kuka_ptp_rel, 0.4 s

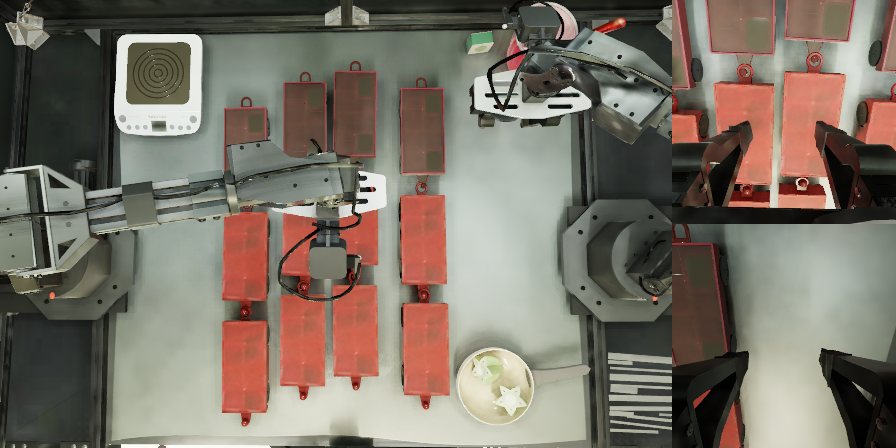R joints -43 -6 27 -1 69 48, 209 -240 130, 1 2 -100, 1 -100 -2, 54. L joints 10 22 -10 2 79 100, 97 19 124, 0 0 -100, 4 -100 0, 53. Camera 2 -6 850, 7 3 -100, 0 -100 -3

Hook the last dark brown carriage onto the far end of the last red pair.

R: PTP_REL {A1 0.15, A2 -0.03, A3 -0.02, A4 -0.02, A5 -0.03, A6 0.17}
R: GRIP(54.4)
L: PTP_REL {A1 -0.03, A2 0.15, A3 -0.24, A4 -0.04, A5 0.19, A6 -0.04}
L: GRIP(54.4)
